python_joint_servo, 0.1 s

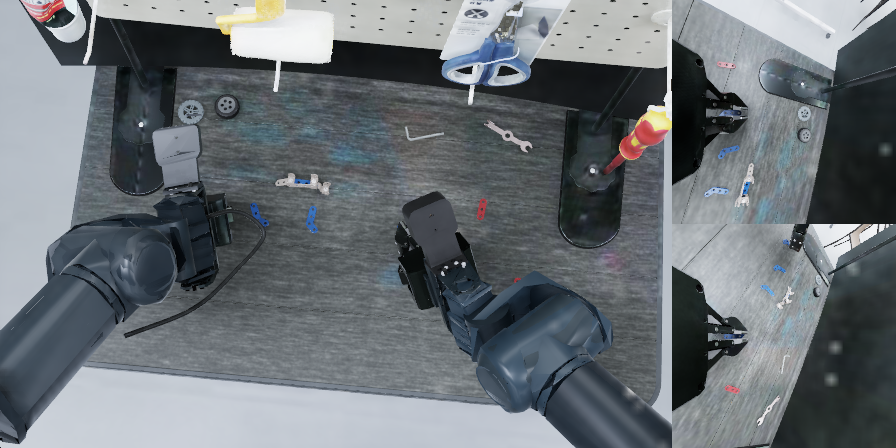R joints -45 -22 80 -64 -67 20 -17, 554 -53 34, 61 31 -73, 48 -88 2, 8. L joints -49 25 -73 -53 105 28 43, 564 213 29, 41 9 -91, 24 -97 1, 9. Camera 258 17 1245, 24 2 -97, 9 -100 0
right.servo_j([-0.781, -0.392, 1.397, -1.125, -1.167, 0.347, -0.298])
right.gripper.move(0.008)
left.servo_j([-0.859, 0.443, -1.276, -0.925, 1.825, 0.480, 0.748])
left.gripper.move(0.009)

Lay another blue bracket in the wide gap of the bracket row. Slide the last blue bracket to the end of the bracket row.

right.servo_j([-0.755, -0.281, 1.360, -1.045, -1.192, 0.320, -0.402])
right.gripper.move(0.004)
left.servo_j([-0.919, 0.434, -1.347, -0.864, 1.740, 0.571, 0.592])
left.gripper.move(0.005)
